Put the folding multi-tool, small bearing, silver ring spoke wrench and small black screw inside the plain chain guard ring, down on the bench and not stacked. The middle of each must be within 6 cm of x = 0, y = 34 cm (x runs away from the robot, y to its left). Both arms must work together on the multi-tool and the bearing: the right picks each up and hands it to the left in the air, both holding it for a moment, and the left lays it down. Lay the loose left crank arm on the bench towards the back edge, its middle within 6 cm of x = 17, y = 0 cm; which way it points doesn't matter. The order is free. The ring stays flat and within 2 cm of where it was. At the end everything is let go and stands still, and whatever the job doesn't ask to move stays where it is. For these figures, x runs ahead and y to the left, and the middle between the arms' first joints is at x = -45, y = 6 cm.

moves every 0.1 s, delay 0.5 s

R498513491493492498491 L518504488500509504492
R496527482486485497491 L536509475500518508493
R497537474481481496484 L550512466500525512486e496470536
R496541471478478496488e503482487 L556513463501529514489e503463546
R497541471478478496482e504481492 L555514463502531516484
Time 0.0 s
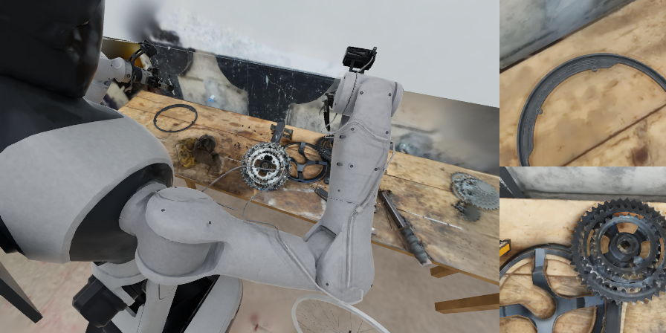C552 R577602384529556578594501465121e544611274 L420628456562557554565502424120e335636377

R499540469477478494488 L557513462501531516489
R496540471477476495483 L559510462501532515484e555484543
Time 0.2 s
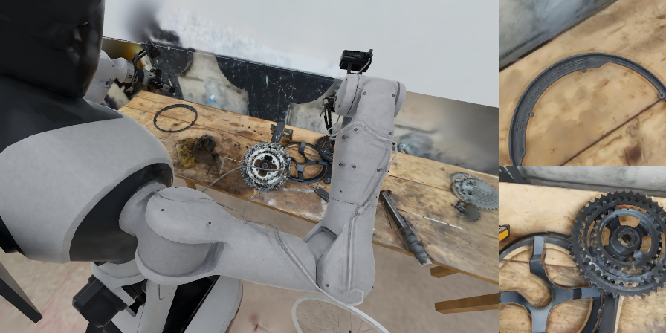C552 R576606381523560576596496474115e544611273 L425629452565559548558504418116e335635380

R497539471477477495488 L561509461500532514489e562480538
R499539468477477494482 L558511463501531515484
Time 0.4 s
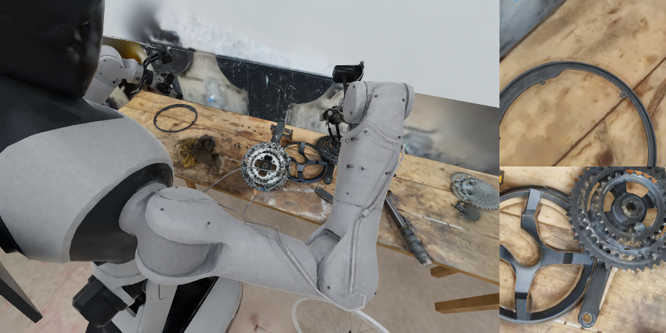C552 R574614376513571569599490491105e545609271 L436632444568565535540508409107e336629387

R498539468477476494487 L560511461501532514489
R497537465480480494484 L559511462501531514484
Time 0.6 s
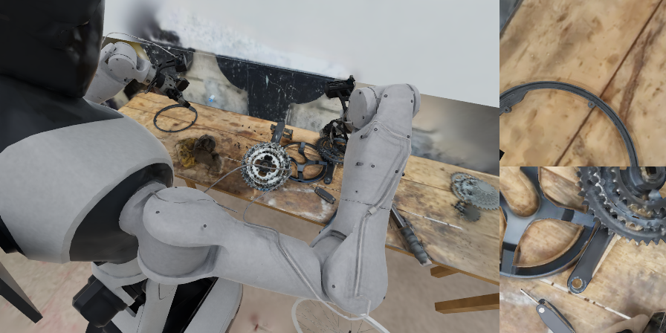C552 R573623370505581558599487511095e546604269 L446636436565573520517512402098e342625397

R495536462482482495490 L557512465502529515489e577450512
R495527468489490498494 L552522469502522511489
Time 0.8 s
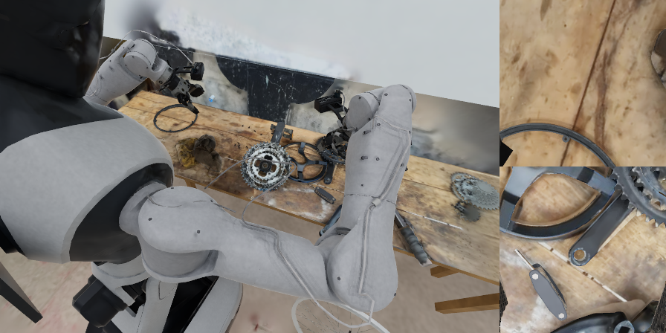C552 R571632364498590544594487531084e547599269 L458639428560580505492512401088e354622405

R496515476496497499500 L547532473502515508494
R497506487 L531533479500508505500
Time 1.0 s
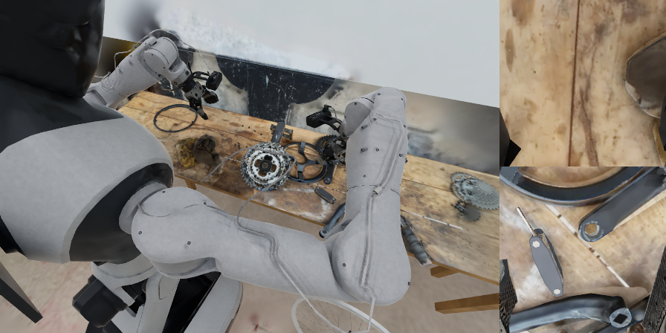C552 R570641358495596528586490550073e547592269 L469641419551586492468510406078e369618411

R498503496e499492496 L519527486e519495493
Re500491500 L507516496e505493500
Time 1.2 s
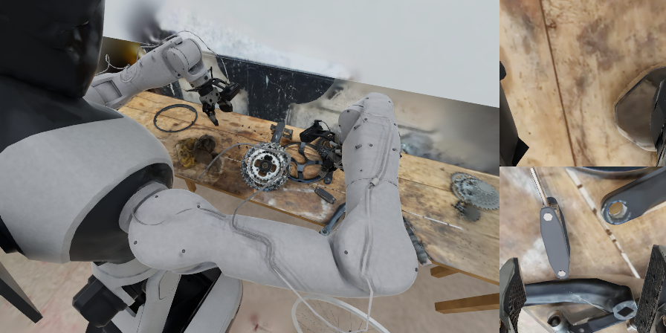C552 R570648350496599513578495563064e547588269 L481644411539590481446505416069e384610414

R501498499 L500505501
hold
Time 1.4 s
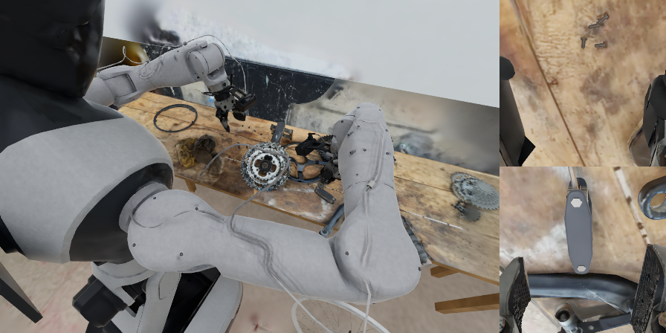C552 R569653344497600507574498567061e547587267 L491649405529593478434503425062e398605413

hold
hold
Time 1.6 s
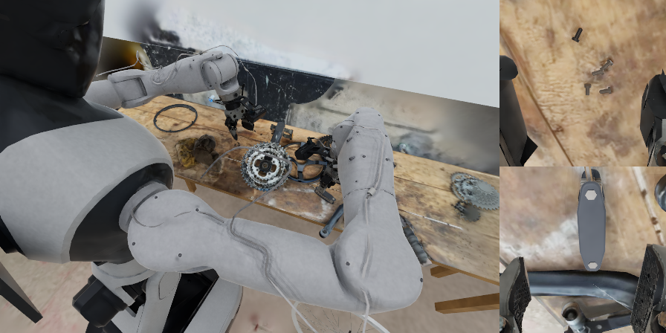C552 R568654342496600507574498567060e547587265 L497655401526593476431501428061e405605410

hold
hold
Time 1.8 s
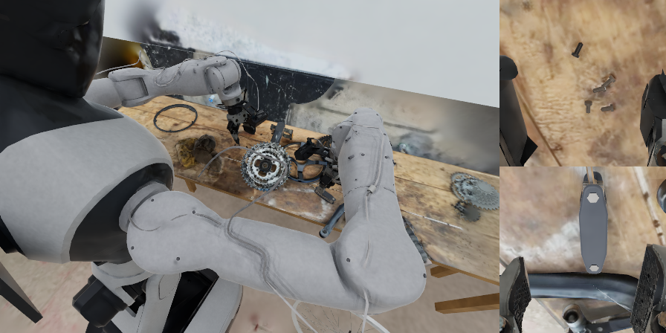C552 R568654342496600506574498568060e546586265 L498657400526594476431501428061e406604410

hold
R507514498497499497472 L502514499501506501468
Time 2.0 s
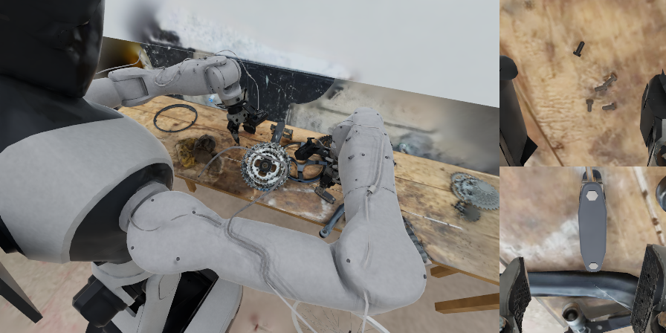C552 R568654342497600507574498568060e546586265 L498657400526594476431501428061e406603410

R513528495493497493472 L504527499503512503468
R508529494494498496482 L503528497501508503479
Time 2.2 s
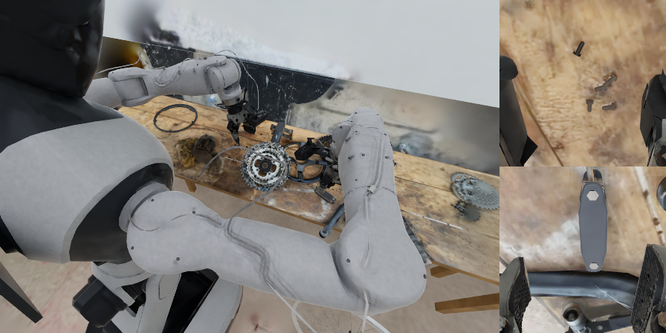C552 R568654342497600506574498568060e546586265 L498657400526594476431501428061e406603410

R502522497497499499495 L503521497500503501495e507495498
R502513499e500494505 L501514499e503490502
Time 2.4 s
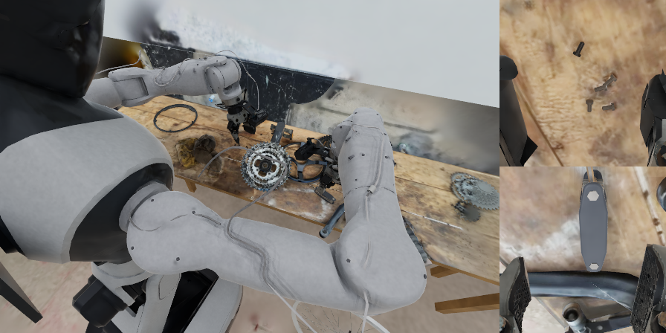C552 R568654342497600506574498568060e546586265 L498657400526594476431501428061e406603409

R500508499e500491504 L499509503
R503502499500501499469 L499505502
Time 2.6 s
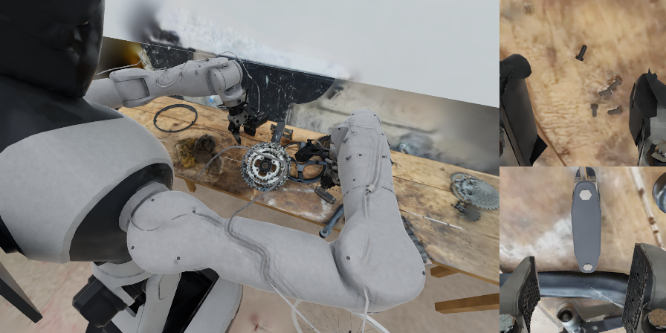C552 R570658342501600504573497569043e547586266 L499661400523594477426502433041e408604408

R502500500500501499469 L500503500
R501500500500500500482 L500502499500500500472e501492502
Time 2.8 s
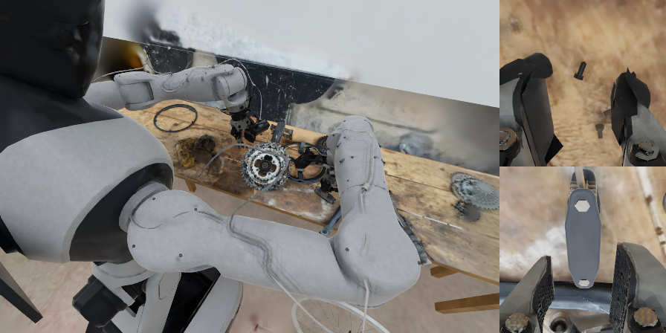C552 R572663341503600501572498570032e547587268 L500666399521595475423501436029e411605407

R501500500500500500483 L500501499500500500472e501490502
R501484500500500500483e499486500 L498500504501500501485
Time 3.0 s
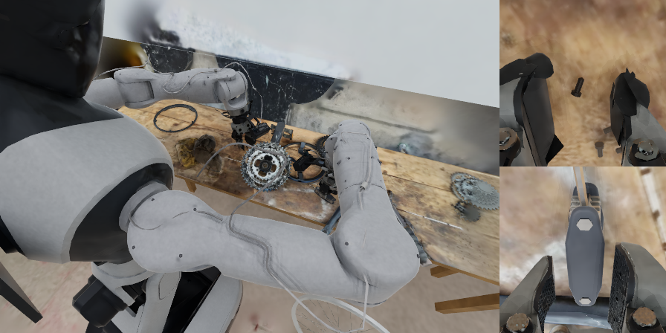C552 R571666341502600500571498570031e547586269 L500668399521595476422501437028e411603407

R501468500e498479499 L499501503500500501494
R503464502 L496485506500500500494
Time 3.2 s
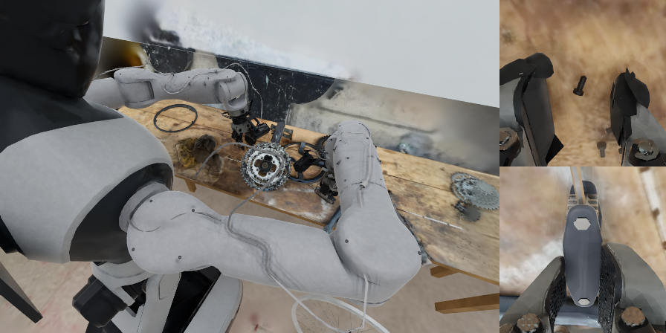C552 R572666340503600500572498570018e547585269 L500669399521595476423501437028e411603407

R502472502 L493468507500500500494
R501486501 L494465511
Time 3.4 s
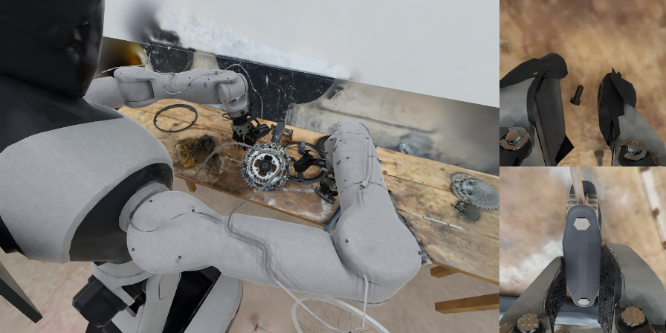C552 R572666340503600500572498570018e547585269 L500669398521595476422501437011e411602407

R501495502 L496472510e494474507
Re499489503 L498486506e497482504
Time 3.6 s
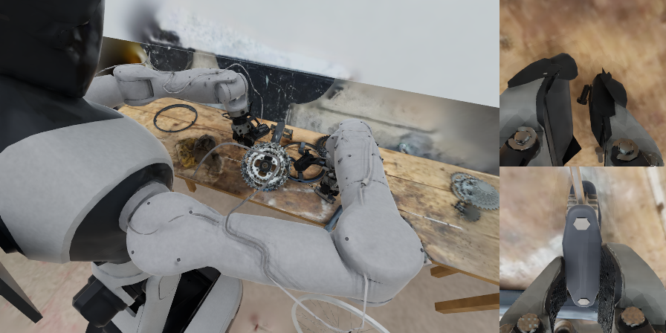C552 R571663340502600499572499569018e547583269 L500669399520595476423501437006e411600407

Re499489502 L499495505
R503498499 L499500501
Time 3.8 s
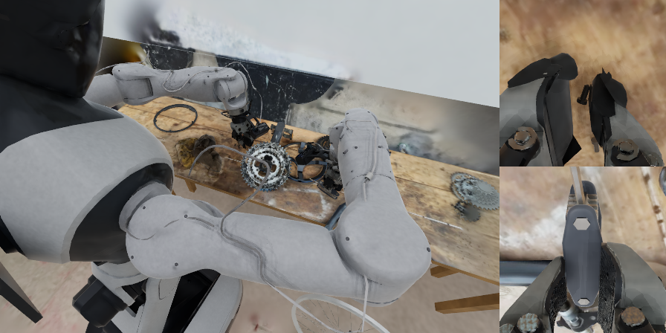C552 R572656340502600500572499569018e547580268 L499665399520595475422500437006e411599408

hold
hold
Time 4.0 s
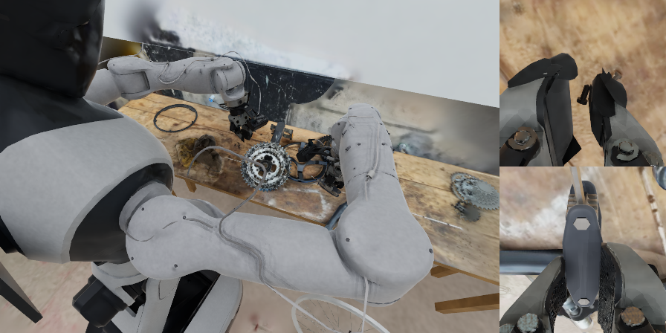C552 R572654340503600500572498569018e546578268 L498659401520595475422500437006e409594410

hold
hold
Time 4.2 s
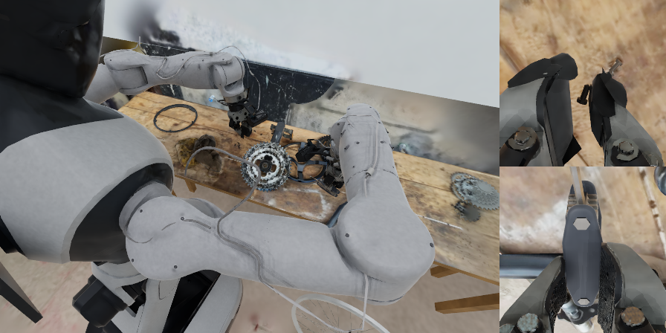C552 R571654341502600500572498570018e546577269 L498656402520595476422501437006e409591411

hold
hold
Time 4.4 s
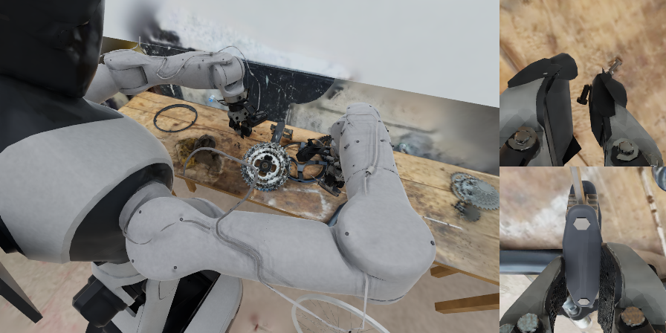C552 R572653341503600500572498570018e546576269 L498656402520595476422501437006e409591411

hold
R486487508501504509490 L483492512500491502494
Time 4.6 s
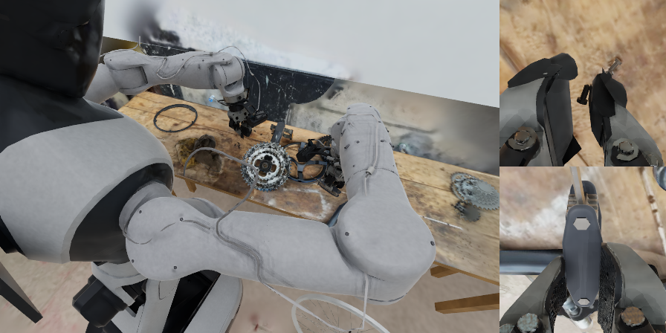C552 R572654340503600500572498570018e546576269 L498656402520595476422501437006e409591411

R473475517503507517490 L467484523501483504494
R467463525504510522490 L453481536503478506494
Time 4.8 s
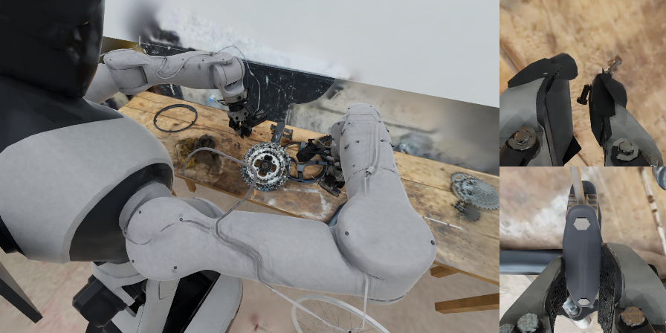C552 R572653340503600500572498570018e546576269 L497656402520595476422501437006e409591411

R461460527504512526490e494473521 L447481537503475507494
R459462530505512527490e494477521 L443487540503474508494e452476511
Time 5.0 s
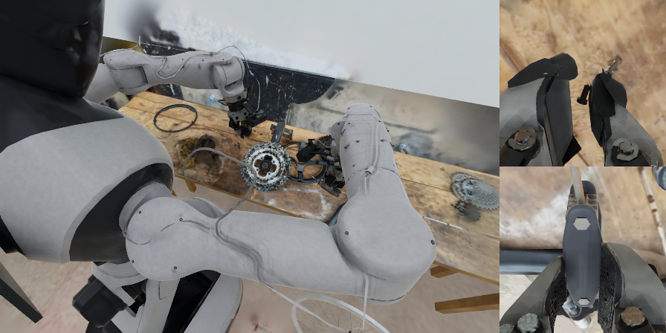C552 R572653341503600500572498570018e546576269 L497656402520595476422501437006e408591411

R458465529504512527490 L442492539503474507494e454477507
R455473530504512527490 L441499541503474508494
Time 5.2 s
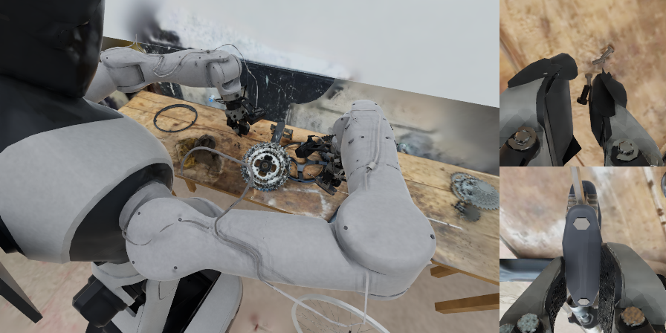C552 R567650343492600501574505567018e546574271 L493654405520595478429499430006e404589413

R452478532504512528490 L441503540502474508494
R448483533504511529490 L442506539502473508494
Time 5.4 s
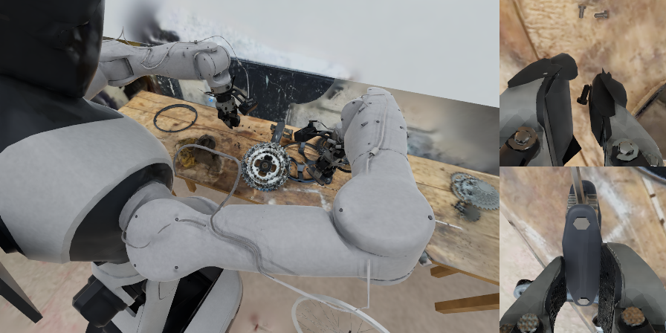C552 R558643348474596506577517561018e545570275 L483650412519597483443497418006e395586416

R446486535504511529490 L441506539503473507494
R444488533504511529490e507526500 L442508539502474507494e470492496
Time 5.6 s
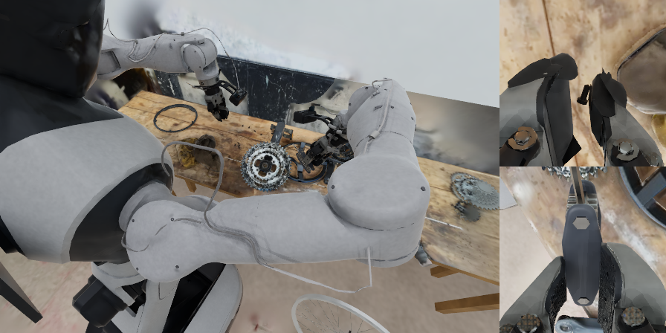C552 R548634355455588513577532555018e544566279 L472648420517598488461495408006e385582418

R444487532504511530490e508530498 L443511538502475507494e476492495
R444486532505511530490 L463529526502484505494
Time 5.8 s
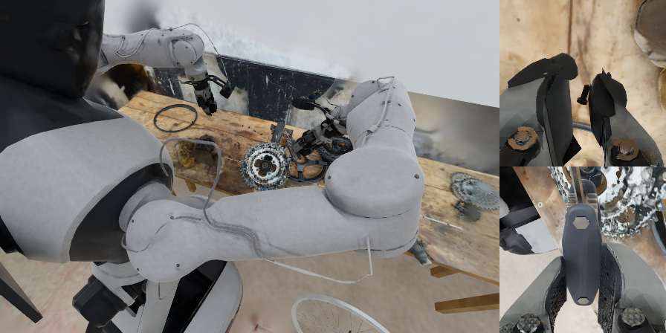C552 R538628362439577521574545549018e544565281 L460648429513599493480496402006e377579419

R444487532504511529490 L482547512501493503494
R445490530503508524490 L493543501499498502494
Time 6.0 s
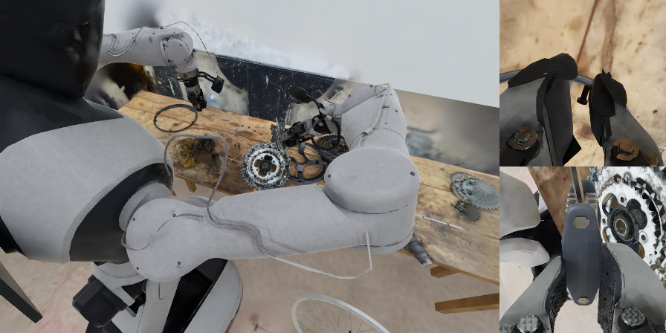C552 R527624370427561530567559545018e545568282 L448649437509600497501497400006e369579419

R446493529502505518490e501524519 L497529498
R458496522501502510490e501521516 L500514499
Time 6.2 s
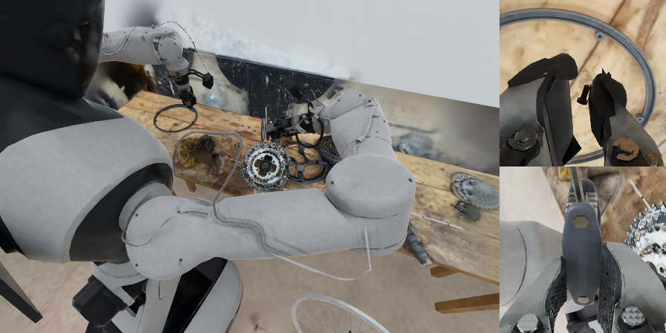C552 R516621378419543539557571542018e546572283 L437651445504600499520498402006e363578418

R470498514500500505490 L500508498
R485499507 L501503499500500500514e505492500
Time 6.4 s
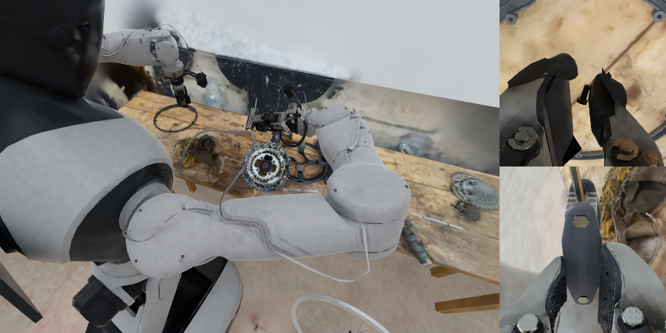C552 R505618385415523548545580540018e547577284 L431658451502600502529501404006e361578418

R493499501 L501502499500500500510e505490500
L502480499499500499508
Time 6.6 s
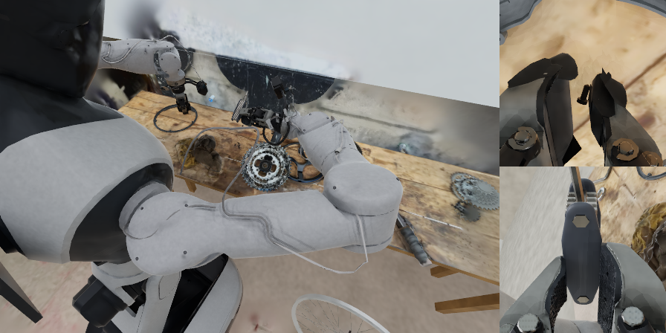C552 R494615392416509554535585540018e547580287 L429665451501600501530501405006e362581418

Re501507498 L505461494497500497500
Re501508498 L520454483490499485509
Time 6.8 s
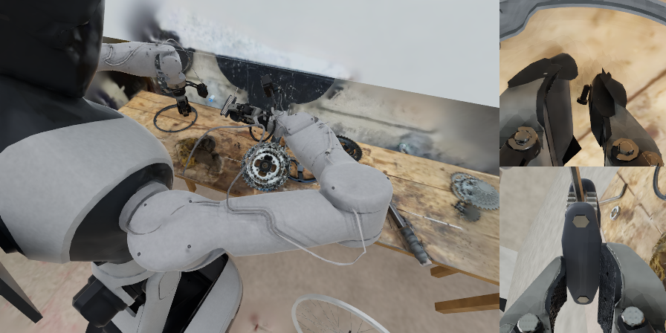C552 R486615397417504555530587540018e547583290 L429668451501600501531500405006e362582418

L533457470482499475509
L533461468480498472513
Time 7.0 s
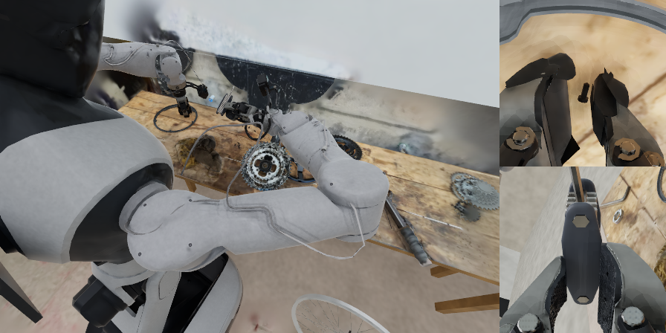C552 R484615398416504555530587540018e547584292 L429669450501600500531500405012e363581418

L532463467480497472509
L530465467479497473512
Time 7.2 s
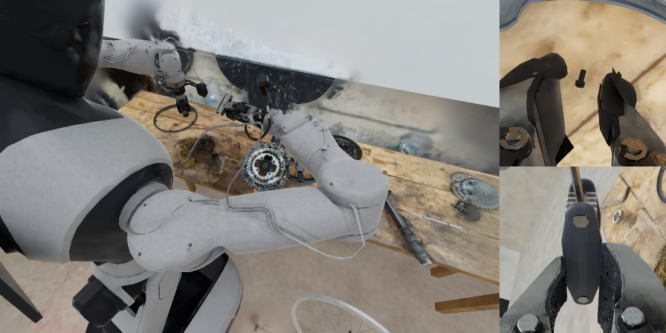C552 R484615398416504555530587540018e547584292 L430664449502600498531498405016e362578418

L530466468479498473508
L530467468479498473512
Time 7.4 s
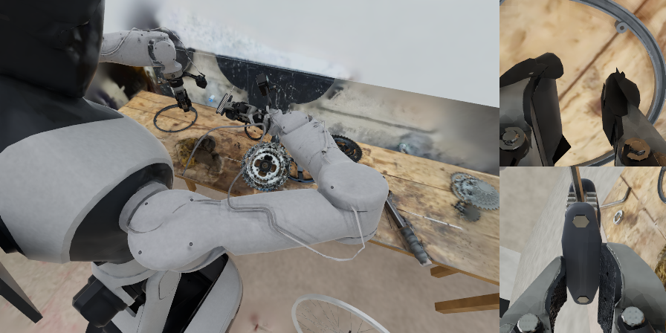C552 R484615398416503555529587540018e547585291 L435654444516598488531483406021e358577417

L529467467479498473508
Re501507498 L530467466478498473512
